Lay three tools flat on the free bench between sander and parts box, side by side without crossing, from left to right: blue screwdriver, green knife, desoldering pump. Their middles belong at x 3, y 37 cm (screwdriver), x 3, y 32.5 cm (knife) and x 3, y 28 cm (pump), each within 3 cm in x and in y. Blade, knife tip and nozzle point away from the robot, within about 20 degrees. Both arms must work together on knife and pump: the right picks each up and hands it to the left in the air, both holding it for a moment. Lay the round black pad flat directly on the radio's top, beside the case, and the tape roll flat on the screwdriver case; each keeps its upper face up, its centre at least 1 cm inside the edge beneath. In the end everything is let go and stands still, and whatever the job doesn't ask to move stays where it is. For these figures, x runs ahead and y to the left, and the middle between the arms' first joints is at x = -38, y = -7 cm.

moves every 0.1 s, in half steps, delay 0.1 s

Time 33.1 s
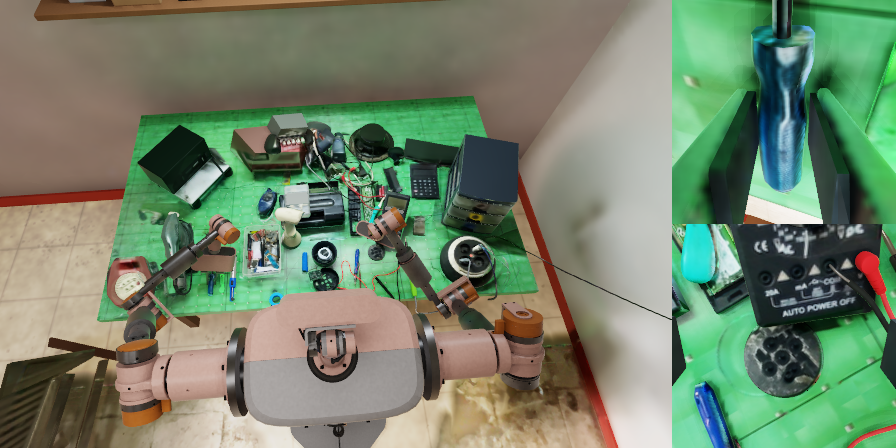C563 R542812399518591537589501455075e585786327 L386837366473589463595531507018e359765325

hold
R498526497 L500500500500500500514
R497550495 L502500499500500500513
R496578490 L500500500500500500507
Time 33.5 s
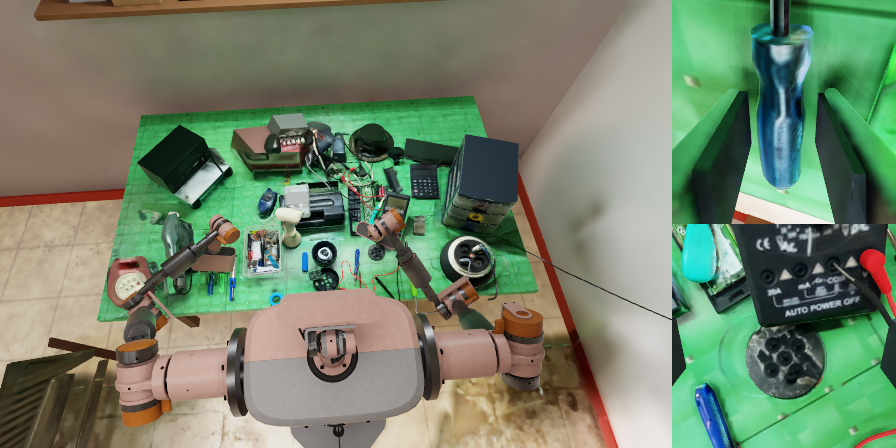C563 R541819398517591538589501455075e586787324 L385837366472589463595532506032e360765325

R495596489
R498586489 L507478500e508508497
R500566493 L514456501e510506501
R501544497 L527434502514502492500
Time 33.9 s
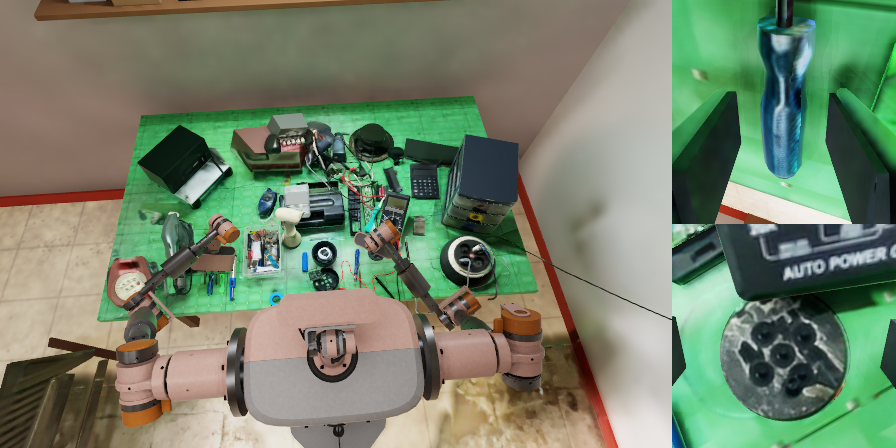C563 R541833397517591537590501455075e587790319 L387833365473589463595532507032e359766324

R501532497 L530420503526502484500
R502516499e511498507 L524428501532502480500
R502504499e512496512 L519442500534502479500
L518450498533502477500
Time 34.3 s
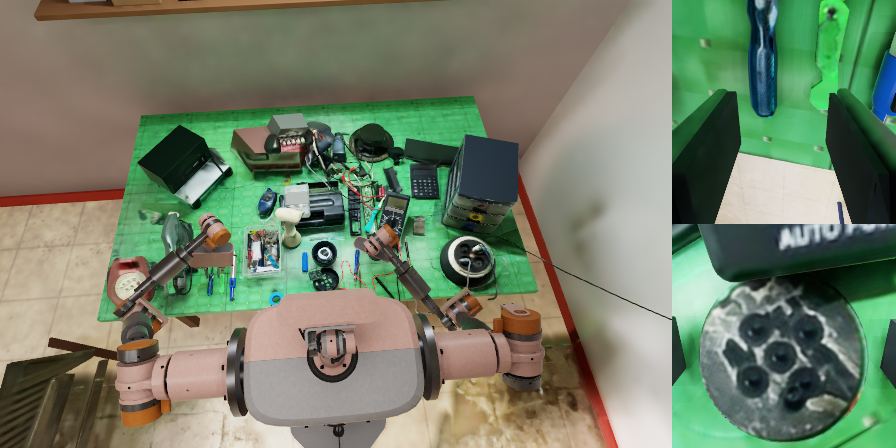C563 R541837397518591537590501455075e589790318 L394817366487598486598514511032e352766317

L516452499533500477500
L512460500527500483500
L508470497522502486500
L503484498512500493500e491508475
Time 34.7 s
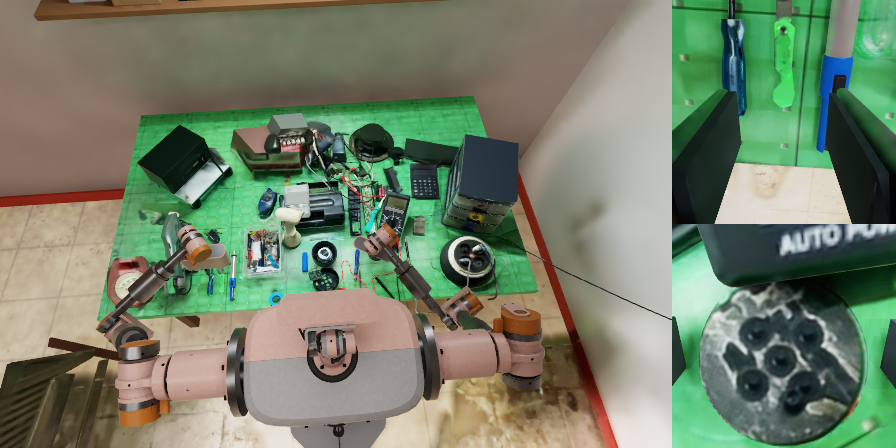C563 R541837397518591537590501455075e589790319 L396811366499600503599501512032e346766310

L501496497e502508492
hold
hold
hold
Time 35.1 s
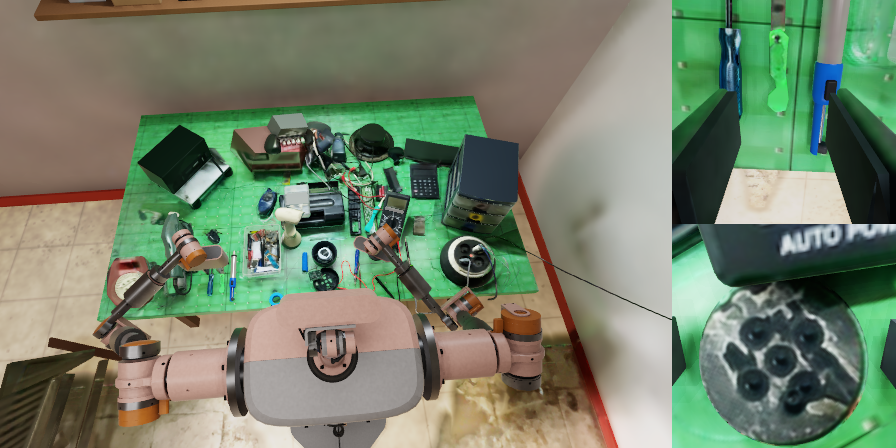C563 R541837397518591537590501455075e589790319 L396810367499600506599500512032e344766307

hold
R500504500
R500506500
R500506500
R500506500
R500506500
R500508500
R500506500
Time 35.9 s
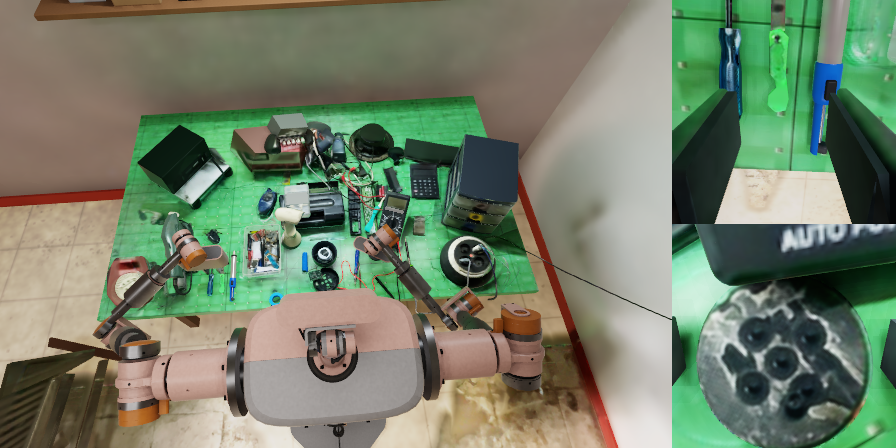C563 R541838397518591537590501455075e590790319 L396810367499600506599500512032e344766307

R500506500e508496509
R500500500
R500500500
R500500500
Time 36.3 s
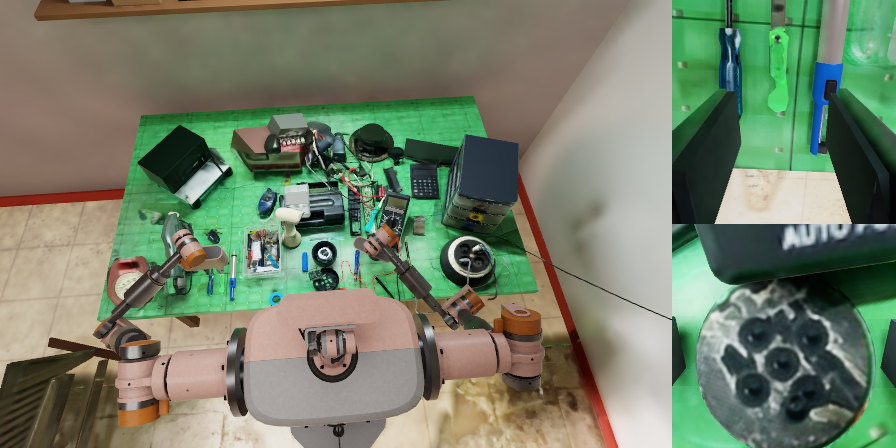C563 R541838397518591537590501455075e590790320 L396810367499600506599500512032e344766307

hold
R499502498
hold
R500502500500500500460
R500502500500500500460
R498500501500500500460
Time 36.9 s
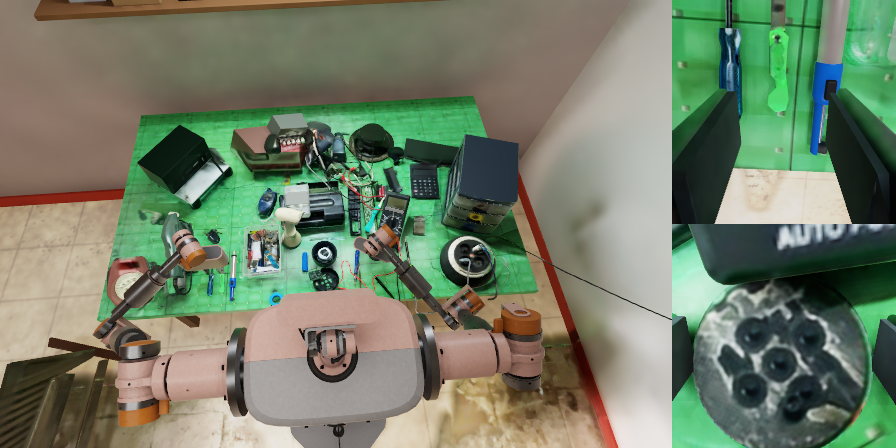C563 R541838397518591537590500455068e590790320 L396810367499600506599500512032e344766307

R497500499500500500460
R497502499501500502460
hold
hold
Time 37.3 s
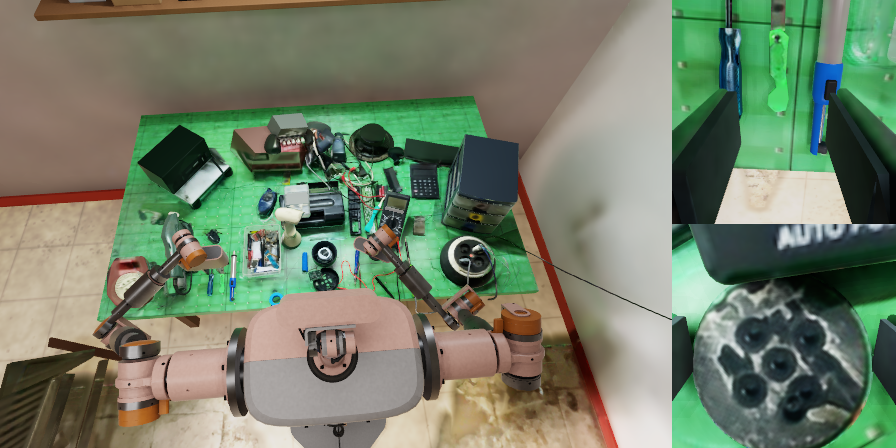C563 R541838397518591538590500456068e590790319 L396810367499600506599500512032e345767307

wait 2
R498498497 L527504490501494502505
R496494490 L554508481504486502505
R493494481 L590514468508480502514
R491494475 L614518460511474503512
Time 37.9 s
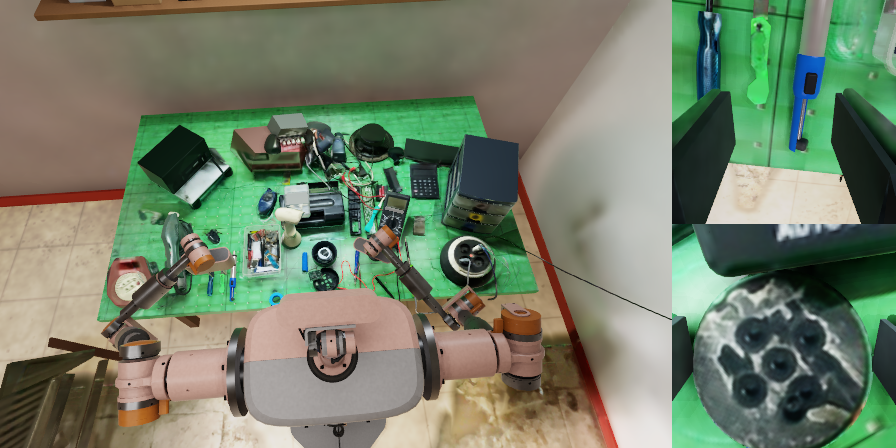C563 R541838395518591537589501455068e590790319 L405811363496600509597502524045e353772309

R493462481 L627518454511474503515
R494430487 L627518454511474503512
R492398498500498500490 L625516456514476503515e644572482
R491378505500496500490 L627518454511474503512e668578460
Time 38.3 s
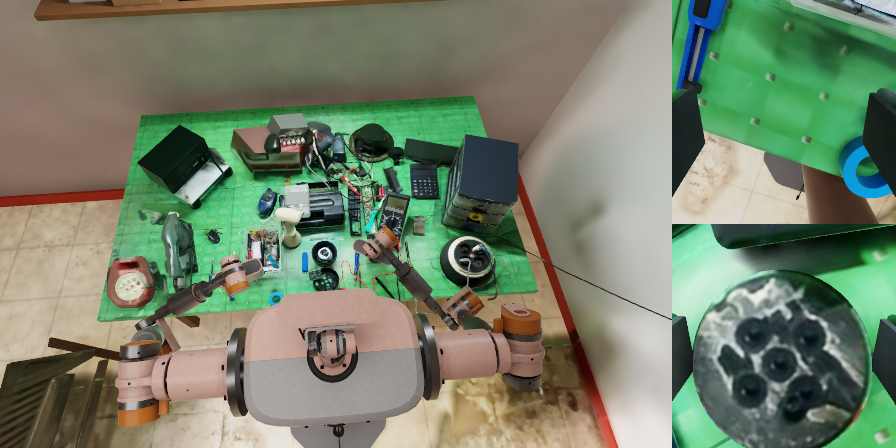C563 R540826391519591537590499456068e589789322 L430815355491598516590501544068e372781311

R467396534501478502490 L609516459507476500510
R442422559501462502490 L585512466506482501507
R432454573501456502490 L543506483503492501500e571524463
R430476576501454502490 L516500495e549520461
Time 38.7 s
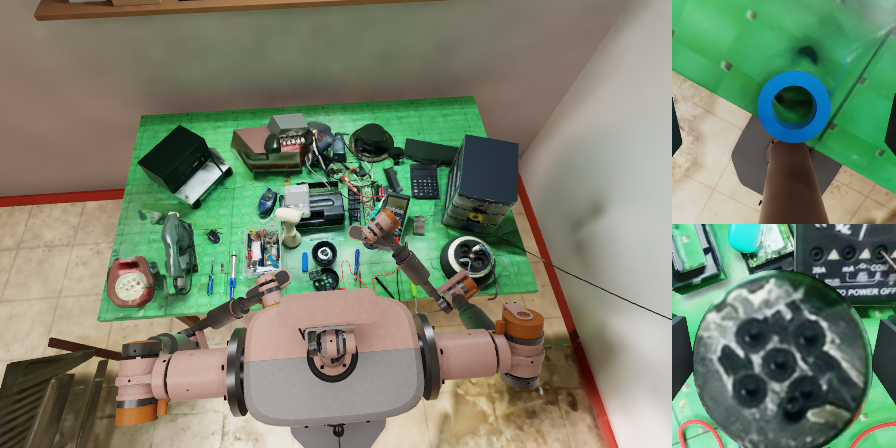C563 R531809401509591540598500478068e585782333 L447818349487597519584500554077e394790305

R431488575501454502490
R430490574501454502490
R430490574500454500490e491450557 Le521508480
R431488575500454500490e486446558 Le526510474
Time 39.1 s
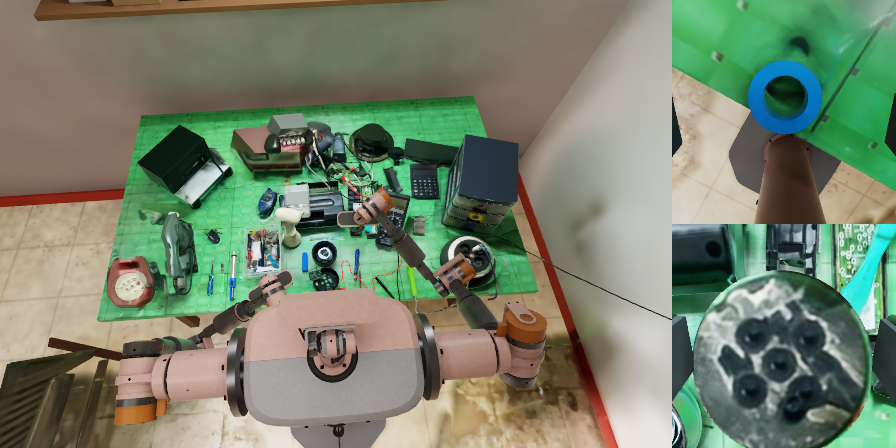C563 R514807418493591540598500518068e581772345 L447817349488597519583500555077e399793300

R432488577502454499490
R431488575501454502490
R428504577498458501490
R427518583498462501490 Le525508475
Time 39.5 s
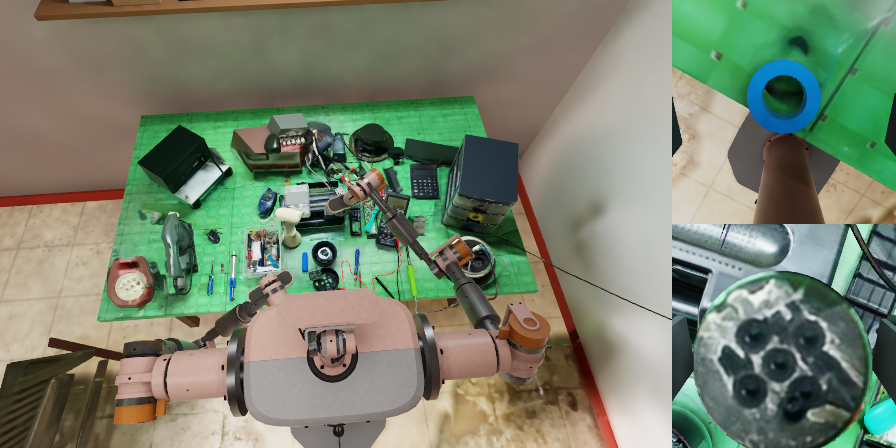C563 R501807432481591536589500547068e576762353 L447817348488597519583499556077e401794298

R444548565500478500490 Le526508474
R465570545
R485562518
R495538503
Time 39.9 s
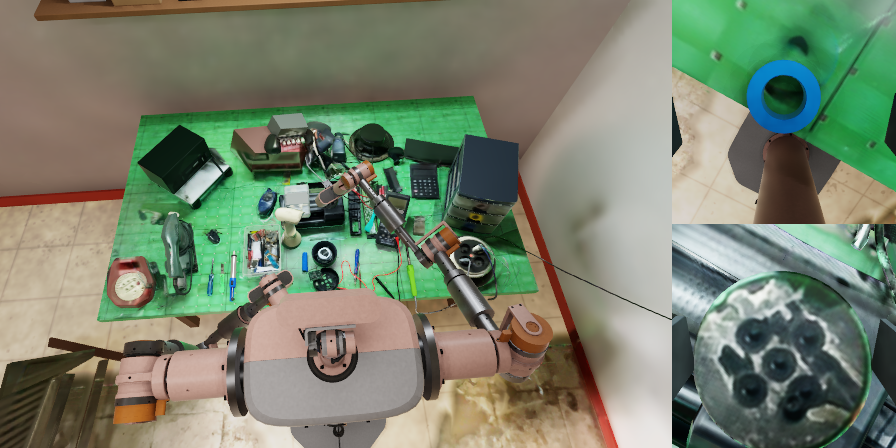C563 R494819442478591534584500555068e567754356 L447817348488597519583499556077e404794295

R497516499 Le517504485
R499506498 Le515504486
hold
hold
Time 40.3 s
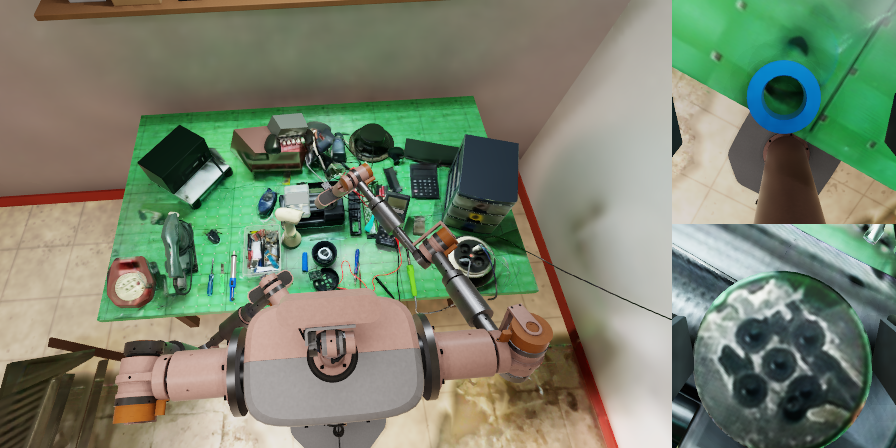C563 R493820442478591534584500555068e566754356 L447817348488597519583499556077e405795294

hold
hold
hold
hold
hold
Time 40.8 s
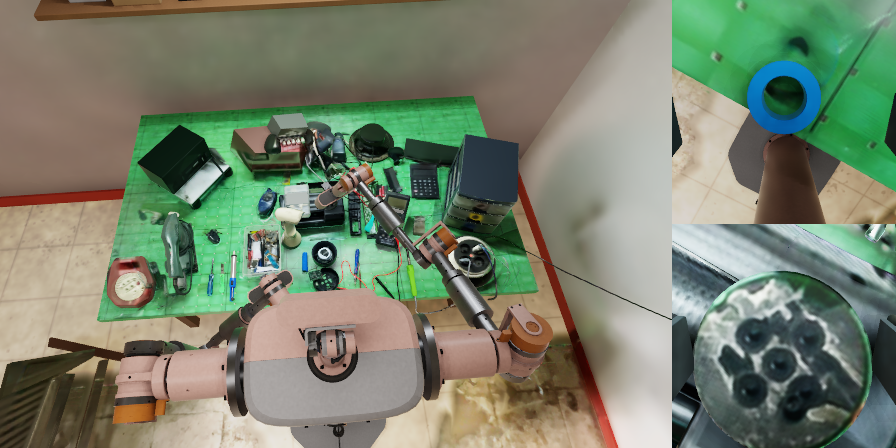C563 R493820442478591534584500555068e566754356 L447817348488597519583499556077e405795294

R500500500500500500514 L500524500
R500500500500500500511 L501548502
R500500500500500500507 L500568500498500501496
L496580500
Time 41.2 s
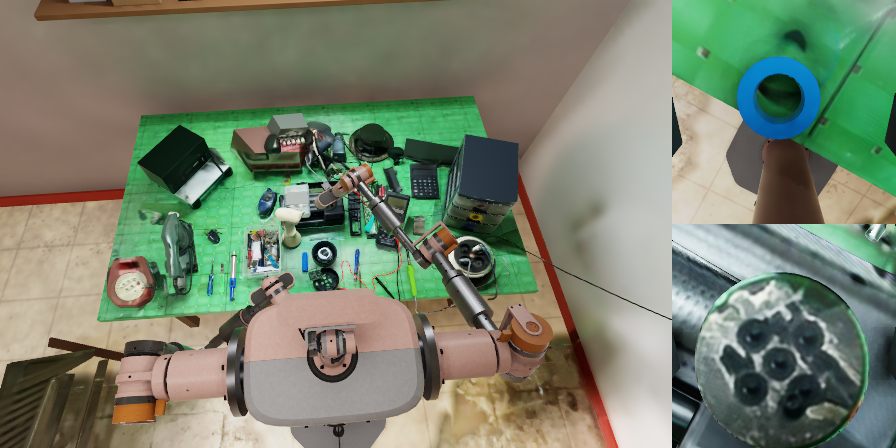C563 R493820442478591534584500555079e566754356 L448825349488597519583499555076e403796290

R501476497 L496568500e495508454
R504452495 L496554498e504508457
R526430484 L500538496
R548420475 L499528498
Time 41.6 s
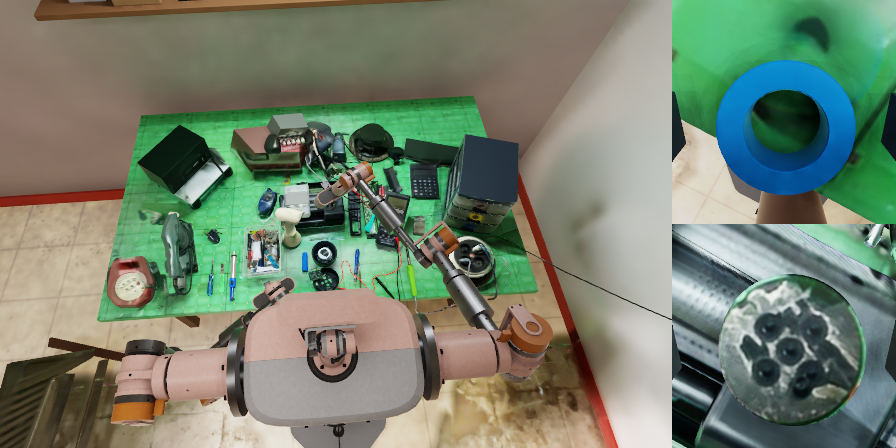C563 R494811440478591534583500555078e570756356 L447837349487598518583500555075e401797284

R571430466 L500514500
R582444461e568544484 L499504498
R589452457e565542479 Le510502486
R586450456 Le514502484
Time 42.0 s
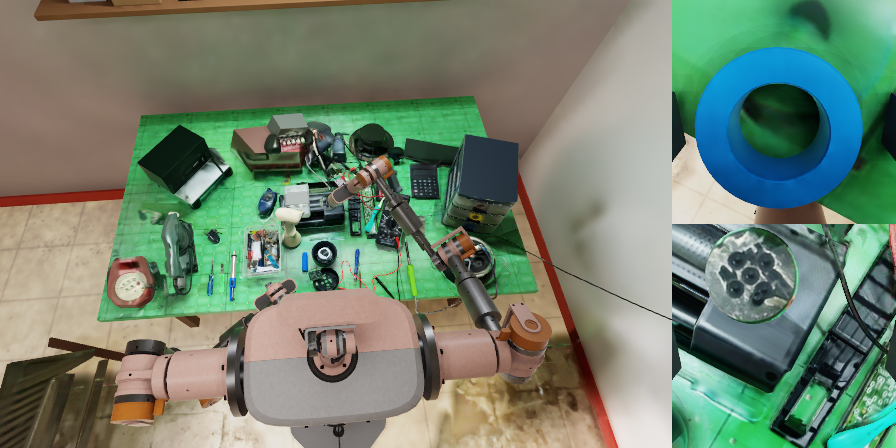C563 R512797431478591534583499555078e583762355 L447839349487597518583500555075e402797283

R571460466
R555470475
R530484488
R511494498e500506493
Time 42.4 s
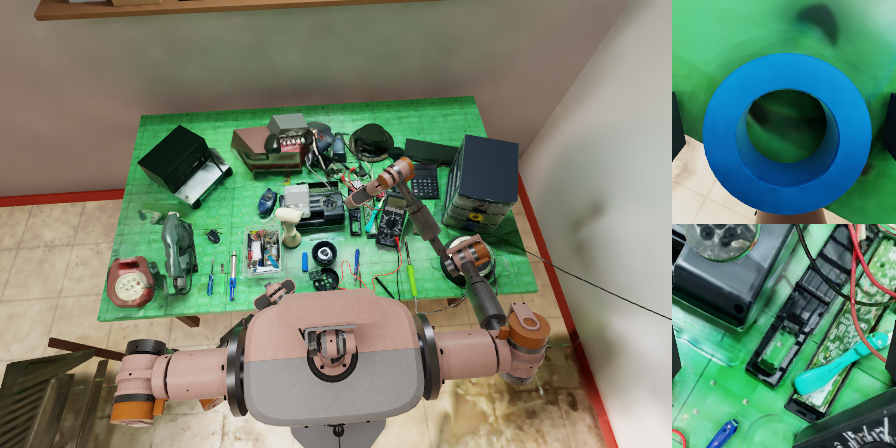C563 R522792426478591535583499555078e590765353 L447839349487597518583500556075e402797281

Re492506495
hold
hold
hold
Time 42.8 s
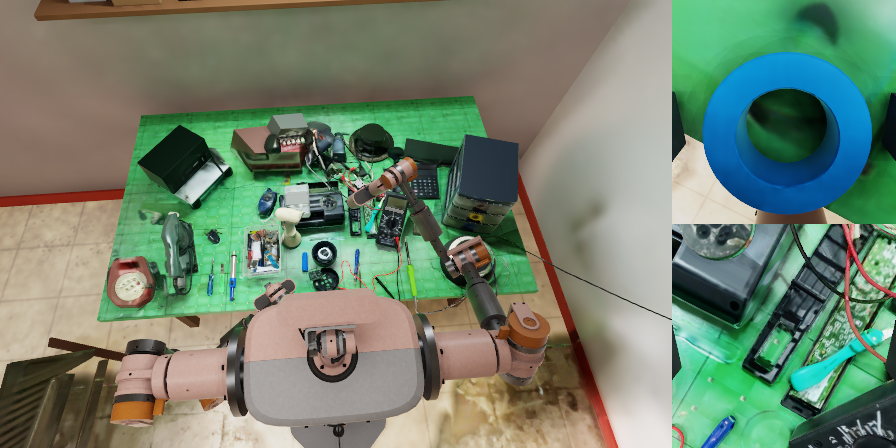C563 R521792427478591535583499555078e591766353 L447839349487597518583500556075e402797281

L500500500500500500460
L500500500500500500460
L500500500500500500460
L500500500500500500460
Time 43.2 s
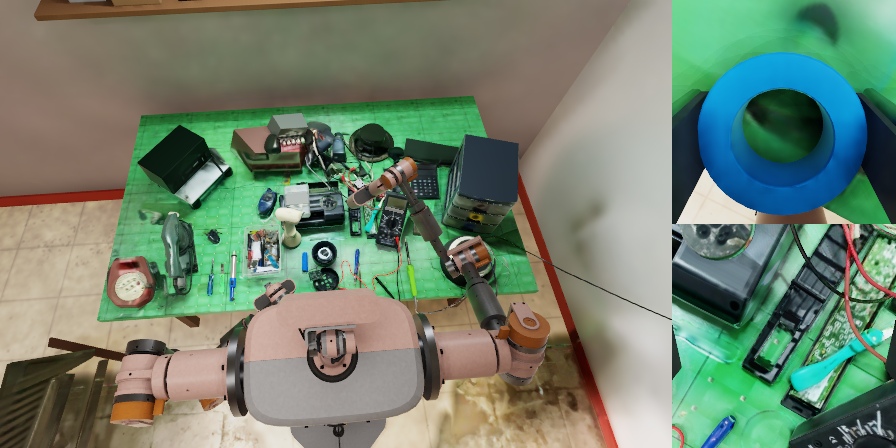C563 R521792427478591535583500555078e591766353 L447839349487597518583500556050e402797281

L500500500500500500460
L501500502500500500460
L500470504
L500442507
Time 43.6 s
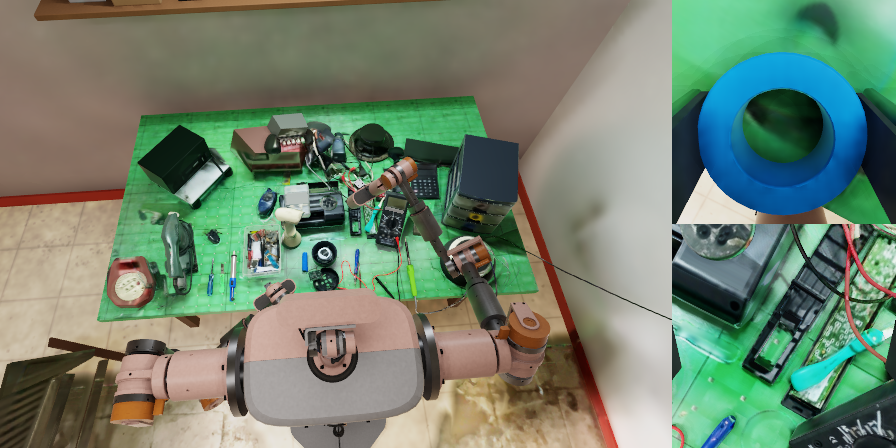C563 R521792427478591535583500555078e591766353 L446838348487598517583501556050e404797284

L501404521502504499490
L501380528502506499490
L502374548502516499490
L498380562502528499490
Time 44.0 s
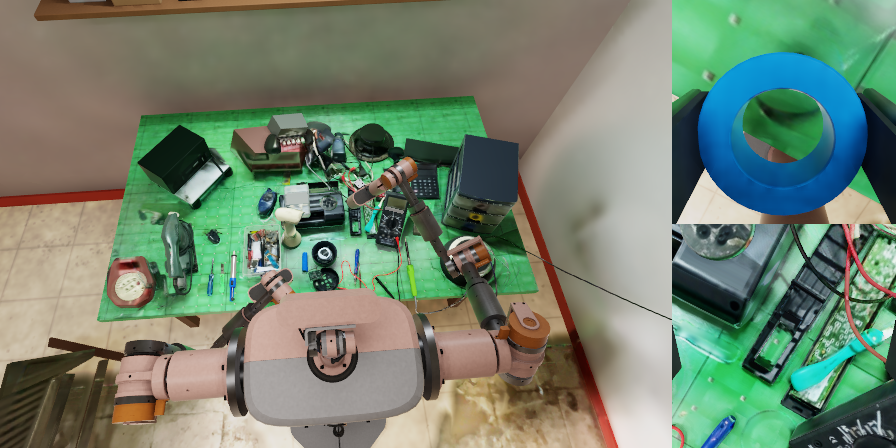C563 R521792427478591535583500555078e591766353 L446816353487598518587502550050e409794296

L496386578503536498490
L495390583502540499490
L494392586502540499490
L494392586502540499490e476424621
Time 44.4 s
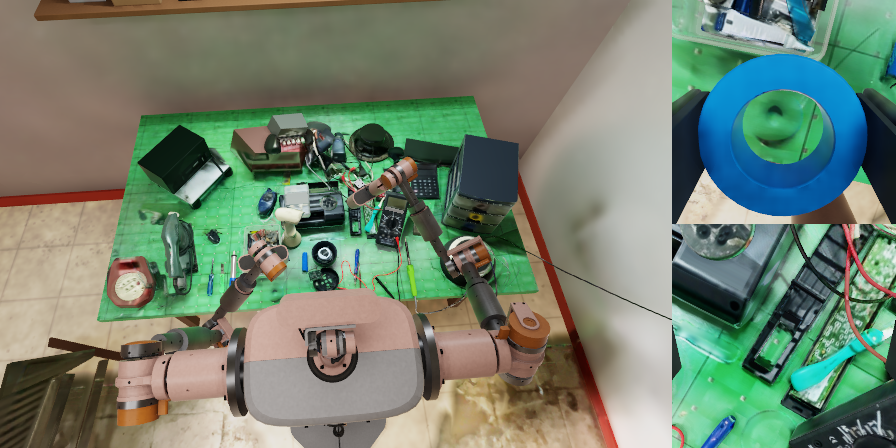C563 R521792427478591535583500555078e591766353 L445791371495598521598500519050e410781321

L500400592502538499490e465414618
L501406600503538501490
L509422610502536499490
L518436616500532500490
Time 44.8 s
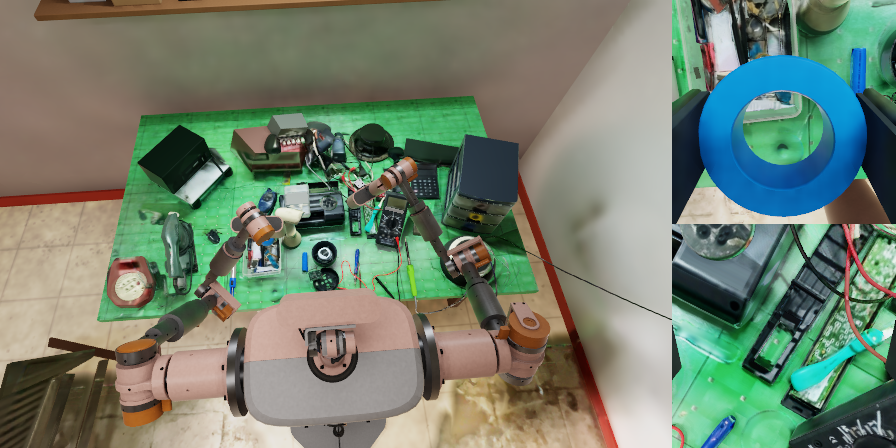C563 R521792427478591535583500555078e591766353 L447775389501597522600500493050e406766339

L526456622500526500490e471402574
L533472625500522500490e471400567
L533490625501520502490
L537500625500516500490
